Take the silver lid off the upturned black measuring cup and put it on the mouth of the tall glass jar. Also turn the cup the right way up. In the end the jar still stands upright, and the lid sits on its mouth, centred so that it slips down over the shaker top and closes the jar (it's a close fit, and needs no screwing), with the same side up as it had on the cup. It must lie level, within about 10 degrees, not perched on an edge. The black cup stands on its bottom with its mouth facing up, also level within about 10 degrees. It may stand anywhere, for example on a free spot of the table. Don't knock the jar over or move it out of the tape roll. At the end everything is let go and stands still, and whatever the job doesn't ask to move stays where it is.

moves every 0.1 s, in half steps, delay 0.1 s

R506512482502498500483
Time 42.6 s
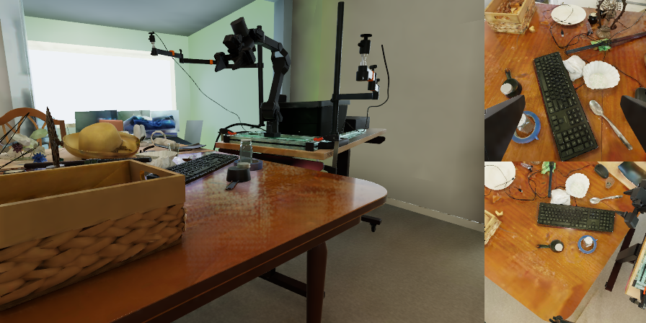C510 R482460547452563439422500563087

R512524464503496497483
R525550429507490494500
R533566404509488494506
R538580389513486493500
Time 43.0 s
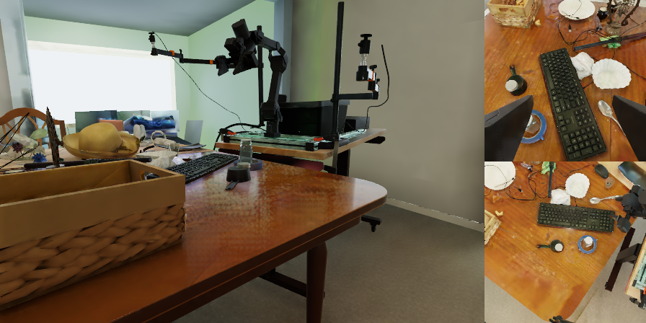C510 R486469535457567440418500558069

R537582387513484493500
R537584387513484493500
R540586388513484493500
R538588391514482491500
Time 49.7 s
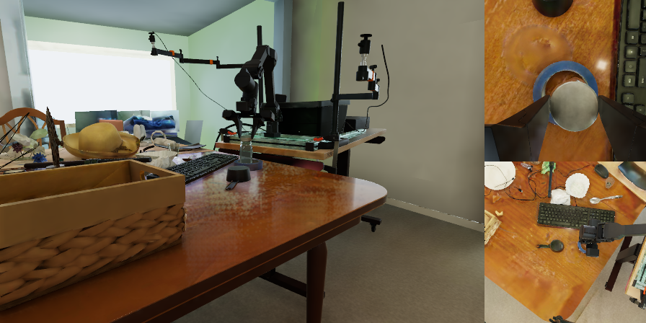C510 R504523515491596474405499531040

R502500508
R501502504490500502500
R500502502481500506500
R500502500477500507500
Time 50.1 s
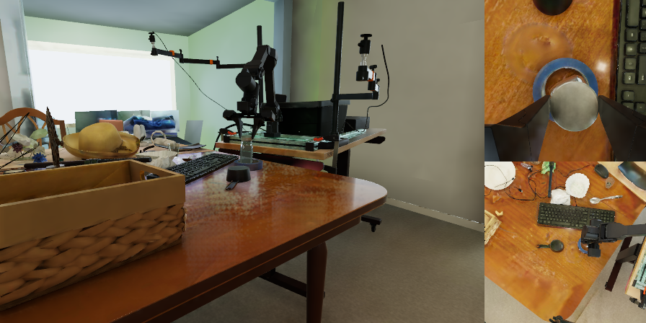C510 R504524516489594468405499531040

R500504500477502507500
R500506498486500503500
R500510498
R497506497
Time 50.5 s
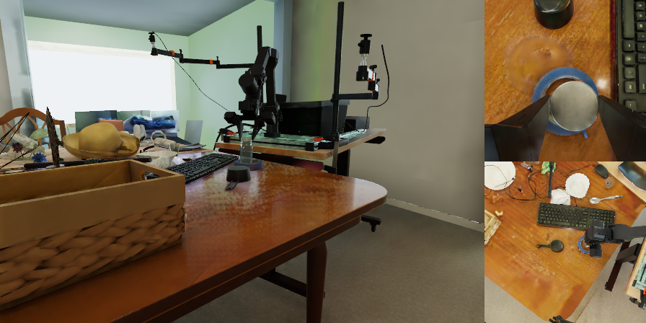C510 R504525516486590458405500531040

R500510498
R500506498
hold
hold
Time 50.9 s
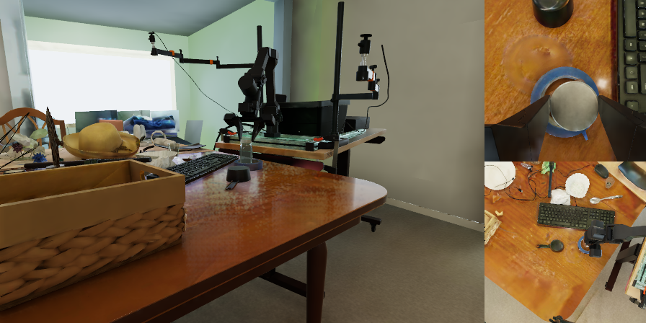C510 R504526516486590458405500531040

hold
R500500500500500500514
R500500500500500500514
R500500500500500500509
hold
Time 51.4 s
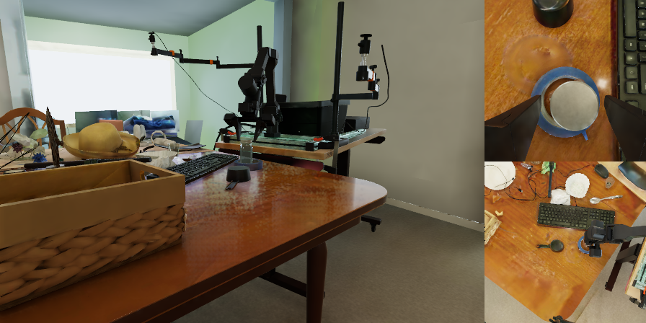C510 R504526516486590458405500531053

hold
hold
hold
R499486494500500500533
R499470488500500500533
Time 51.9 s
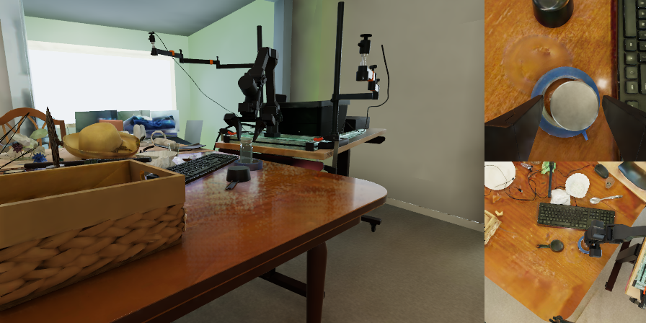C510 R504525515486590458405500531067

R494460448495500503519
R488462414489500505500
R484482387477500507500
R483504381471502509500
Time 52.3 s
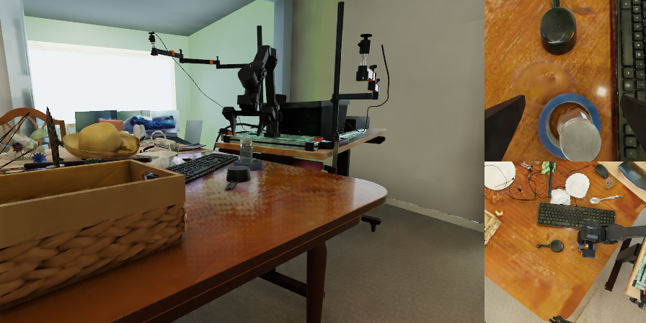C510 R502519501484586452405499530086

R485532382469500509500
R484546387471500509500
R487558409479500507500
R490562430485500506500
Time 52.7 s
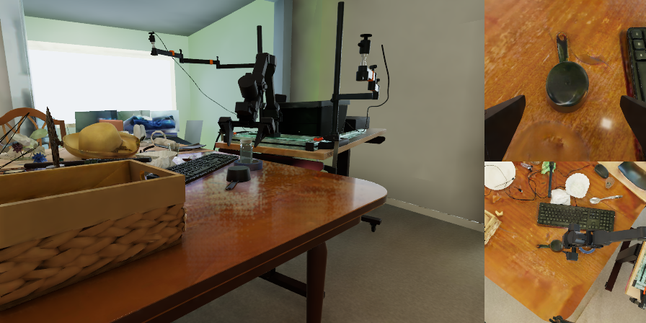C510 R499529479479575437405499531086

R494548456492500502500
R496534474
R497512488
R499502496
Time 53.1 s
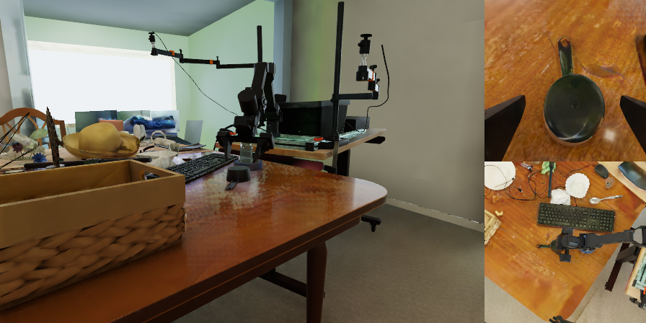C510 R498537473479573435405499531086

hold
hold
R496510493
R493520487
R491534486
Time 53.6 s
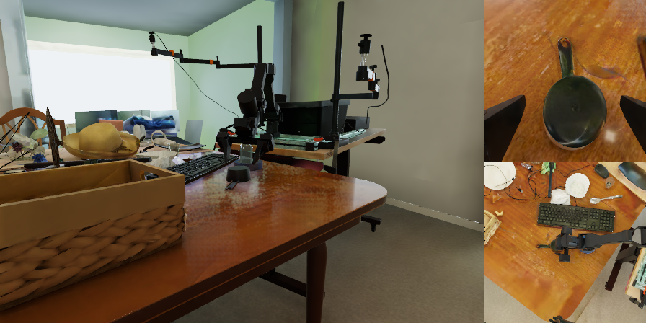C510 R498539472478573435405500531086

R492544485
R495540489
R498532492
R499518494
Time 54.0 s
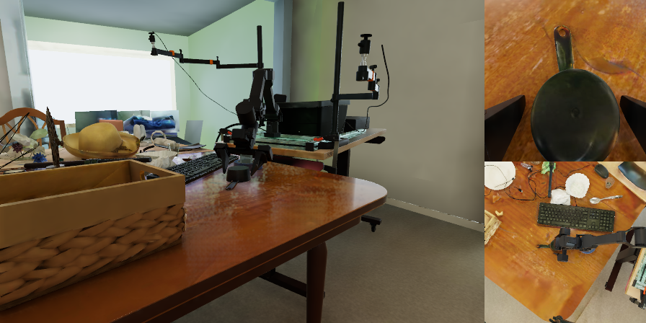C510 R497547470478573435405500531086

R499512496
R500504498498500500495
R500502500498500500495
R500502500500500500495
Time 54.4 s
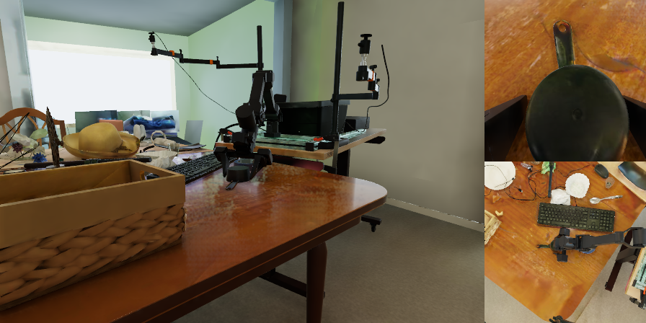C510 R497549470478572434405500531078

R500500500502500500495
R500498498500500500495
R500500500500500500495
R500502500500500500495
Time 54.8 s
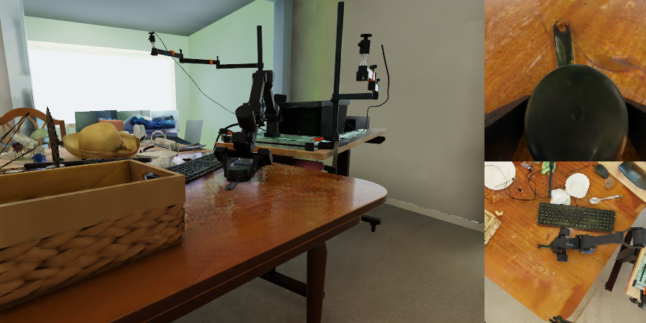C510 R497549470478572434405500531073

R500500500500500500495
R500498500500500500507
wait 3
R500482500
R502466500
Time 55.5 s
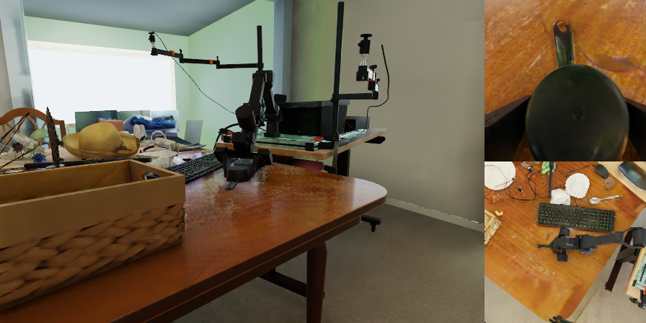C510 R497549470478573435405500531073

R513436493501486514500
R524412486502472528500
R533420482504448554500
R537438481506430572500
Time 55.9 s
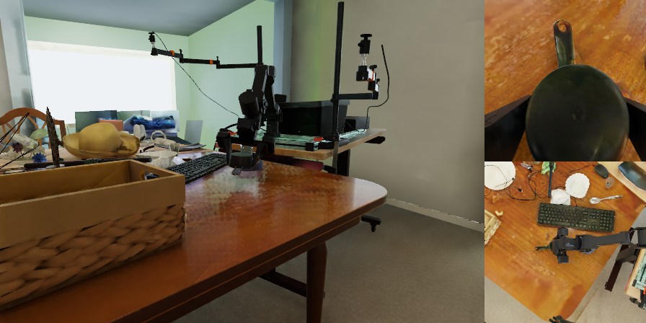C510 R501533467479570431402483513073

R535460484509424584500
R533466482507426585500
R533472482505428585500
R531476485504430587500
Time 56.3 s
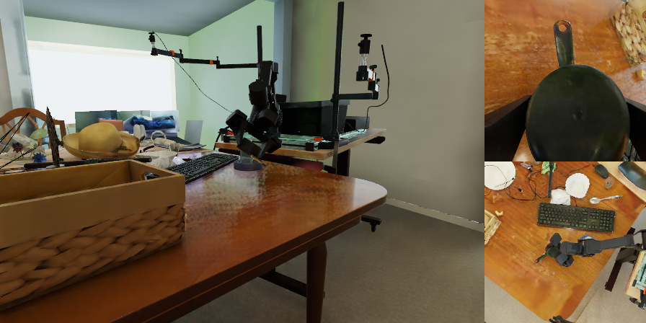C510 R508527463481562424436433462073

R533480484505434591500
R535480484503436592500
R535486484503438594500
R531486483502440596500
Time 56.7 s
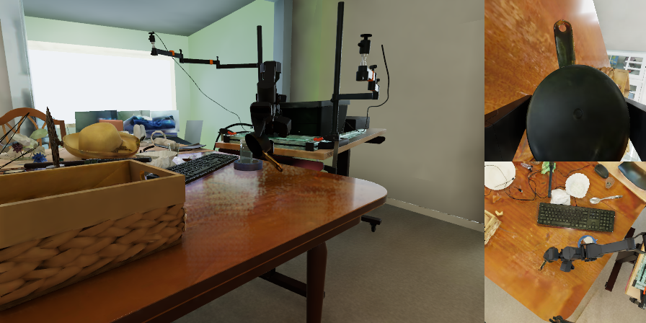C510 R515523459484553417509417446073

R535488482500442597500
R539492483500446597500
R541494480498448599500
R543496480496450599500
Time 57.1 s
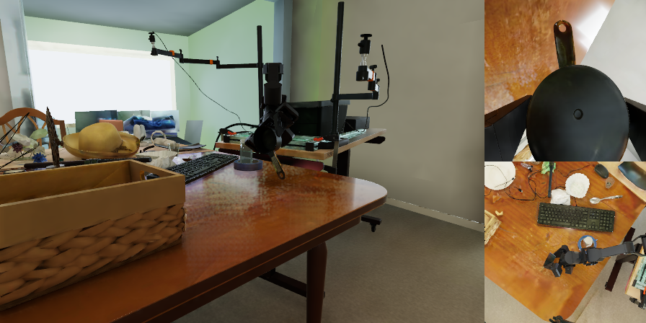C510 R522521456488544411577447464073

R544498477496458589500
R544500477496466579500
R539504481497478550500
R527504485496488528500
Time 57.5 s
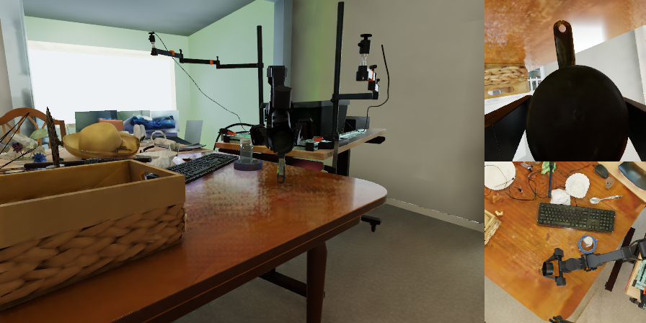C510 R531521451492536407599496490073

R513502493498496511500
R503500497
hold
hold
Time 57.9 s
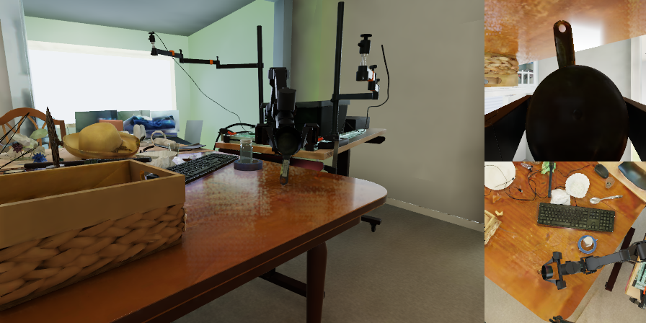C510 R532522450493536407600499492073

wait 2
R500512502
R500520502
R501534506502500500500
R503540512504500499500
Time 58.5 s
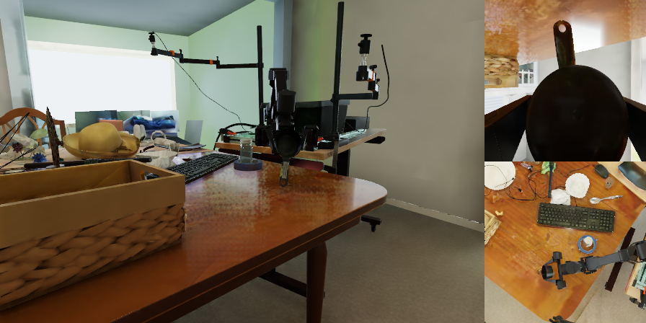C510 R532525451493536407600499492073

R500540527510500500500
R503536538516500498500
R503542540522500497500
R502542536522500497500
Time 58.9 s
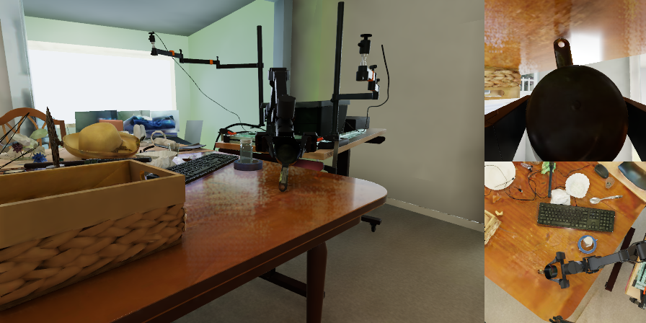C510 R533532457493544410600499492072

R501540533522500499500
R501540531522500499500
R502542526522500499500
R503544524524500498500
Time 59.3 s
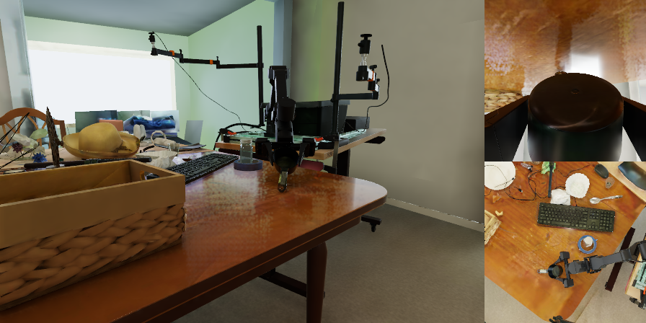C510 R533539463493557418600499491072

R503542522524500498500
R502540518522500499500
R502530516516500498500
R502520516512500499500
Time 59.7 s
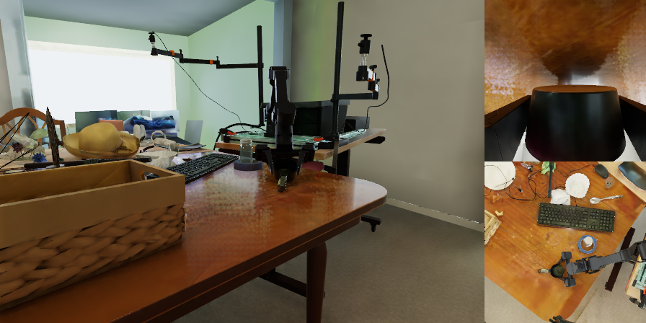C510 R533546467493568427600500491072

R501516514508500500500
R502514510506500499500
R500512508
R499508504
